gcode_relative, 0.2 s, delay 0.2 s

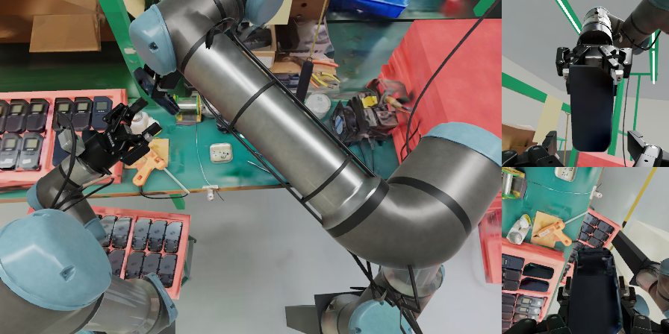R 489 131 463, -30 41 -86, -92 -35 15, 57. L 465 148 393, 47 -81 34, -88 -42 22, 80. Camera 69 -2 1035, 37 -8 -92, -8 -100 5

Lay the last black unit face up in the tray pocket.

T1 G91 G1 X0.0 Y0.0 Z0.0 A0.0 B0.0 C0.0 S17.9
T2 G91 G1 X4.6 Y-5.6 Z5.8 A0.1 B0.2 C0.0 S69.9
